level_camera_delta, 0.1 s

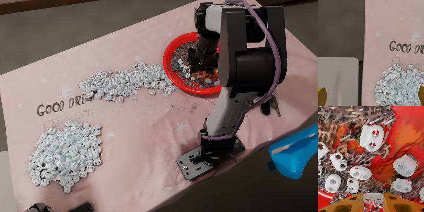R 138 664 472, 0 100 -2, 99 0 -14, 18. L -422 394 239, -21 87 44, 90 0 44, 94. Camera 699, 0 88 47, 100 0 0

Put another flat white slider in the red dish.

R501508504501499501509 L500500500
